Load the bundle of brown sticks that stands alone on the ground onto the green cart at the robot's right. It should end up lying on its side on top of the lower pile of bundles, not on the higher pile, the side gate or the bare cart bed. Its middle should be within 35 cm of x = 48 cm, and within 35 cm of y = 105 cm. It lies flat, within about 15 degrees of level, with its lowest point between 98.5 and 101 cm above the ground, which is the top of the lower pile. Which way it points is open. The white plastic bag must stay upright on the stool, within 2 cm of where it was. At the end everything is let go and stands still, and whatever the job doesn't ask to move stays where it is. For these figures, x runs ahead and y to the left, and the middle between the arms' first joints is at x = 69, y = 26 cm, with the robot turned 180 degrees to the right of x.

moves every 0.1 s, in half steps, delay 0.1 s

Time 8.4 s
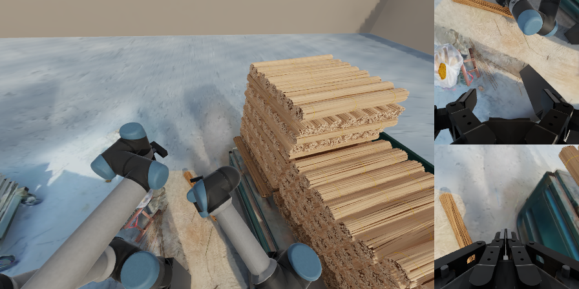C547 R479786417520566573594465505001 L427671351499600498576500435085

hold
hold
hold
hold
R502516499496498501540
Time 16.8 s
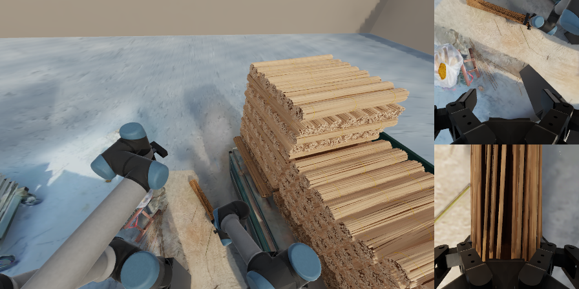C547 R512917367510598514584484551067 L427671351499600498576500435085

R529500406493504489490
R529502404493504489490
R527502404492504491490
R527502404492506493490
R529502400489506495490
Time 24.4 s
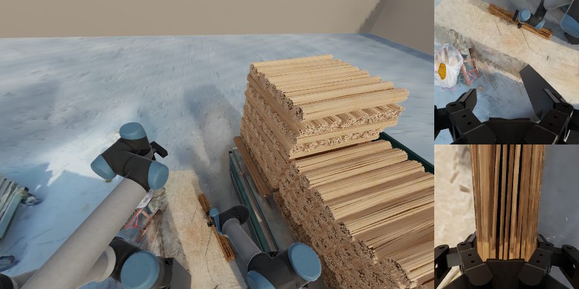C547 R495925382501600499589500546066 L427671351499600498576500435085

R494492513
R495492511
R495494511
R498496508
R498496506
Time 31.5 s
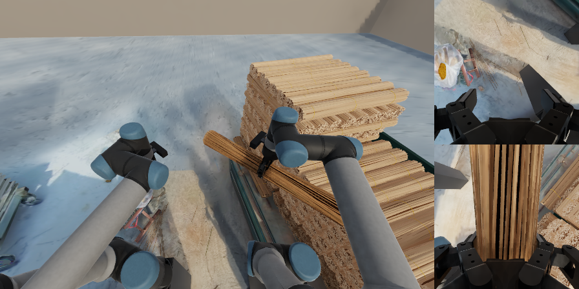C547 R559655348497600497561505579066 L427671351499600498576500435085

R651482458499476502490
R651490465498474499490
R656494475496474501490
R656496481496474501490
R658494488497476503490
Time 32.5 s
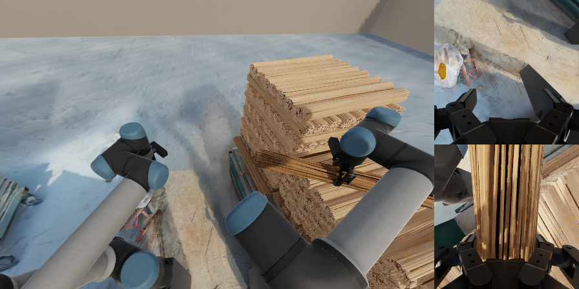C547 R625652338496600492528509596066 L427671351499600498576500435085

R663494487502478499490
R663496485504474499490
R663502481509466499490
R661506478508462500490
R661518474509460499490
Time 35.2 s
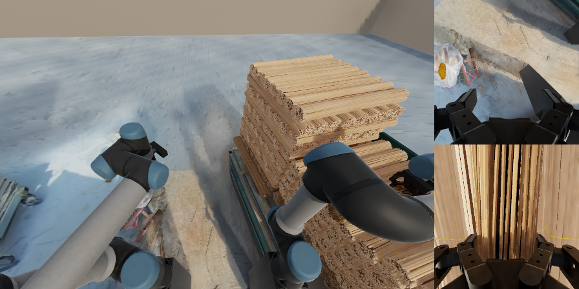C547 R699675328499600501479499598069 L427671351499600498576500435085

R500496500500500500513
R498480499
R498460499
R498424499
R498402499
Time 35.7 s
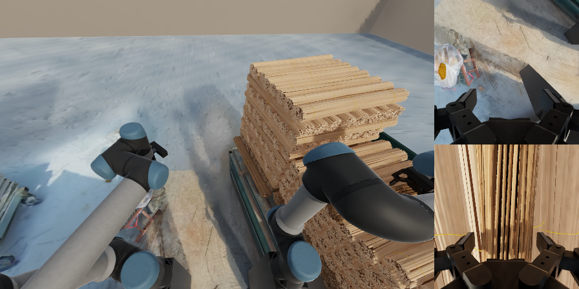C547 R699669328500600501479499598085 L427671351499600498576500435085

R498392499
R498398499
R496422499
R498446499
R498478499
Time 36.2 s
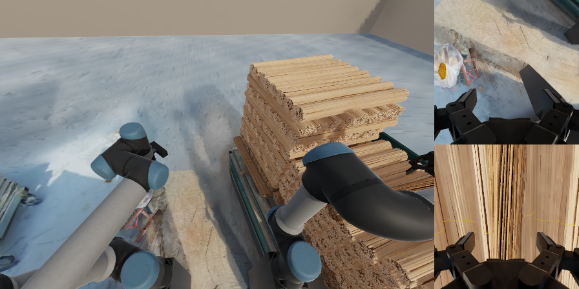C547 R699648328500600501480499598085 L427671351499600498576500435085

R498494499
R498504499
R498504499
R498504499
R496506499
R498504499
R498504499
hold
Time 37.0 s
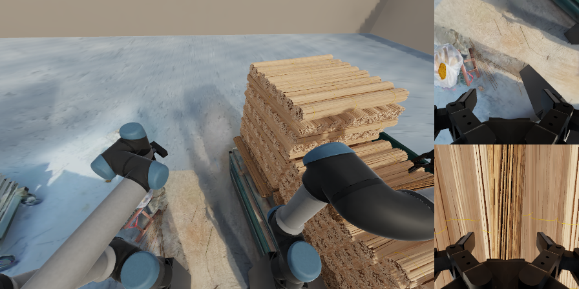C547 R699646328500600501480499598085 L427671351499600498576500435085

hold
hold
hold
hold
hold
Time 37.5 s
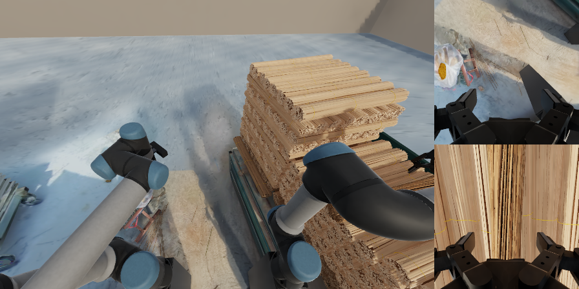C547 R699646328500600501480499598085 L427671351499600498576500435085

hold
hold
hold
hold
hold
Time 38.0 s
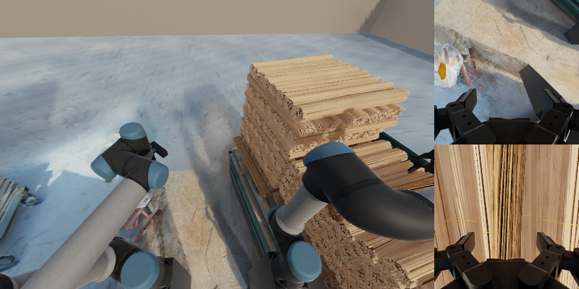C547 R699646328500600501480499598085 L427671351499600498576500435085

hold
hold
hold
hold
hold
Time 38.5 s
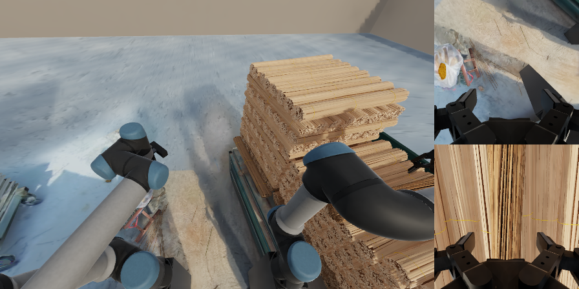C547 R699646328500600501480499598085 L427671351499600498576500435085

done
